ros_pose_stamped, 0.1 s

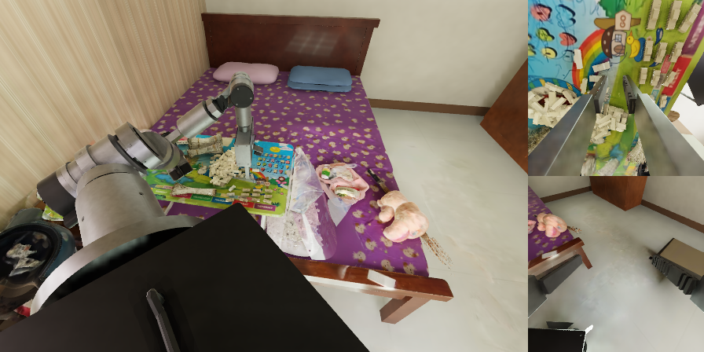R 406 -391 92, 81 2 -59, 4 -100 1, 92. L 422 536 42, 0 -2 -100, -62 -79 2, 20. Base. Head 52 44. Camera 119 43 580, 43 58 -69, 80 -60 0
right_pose: {position: {x: 0.4057, y: -0.3909, z: 0.0920}, orientation: {x: -0.891, y: -0.019, z: -0.453, w: 0.002}}
right_gripper: {position: 0.0920}
left_pose: {position: {x: 0.4220, y: 0.5360, z: 0.0417}, orientation: {x: 0.945, y: -0.327, z: 0.002, w: 0.011}}
left_gripper: {position: 0.0197}
base: {forward: 0.0000, left: 0.0000, turn_left: 0.000}
head: {pan: 0.907, tilt: 0.768}

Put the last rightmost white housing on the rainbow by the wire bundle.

left_pose: {position: {x: 0.4556, y: 0.5511, z: 0.0420}, orientation: {x: 0.937, y: -0.350, z: 0.000, w: 0.004}}
left_gripper: {position: 0.0203}
base: {forward: -0.0001, left: 0.0000, turn_left: 0.000}
head: {pan: 0.906, tilt: 0.768}
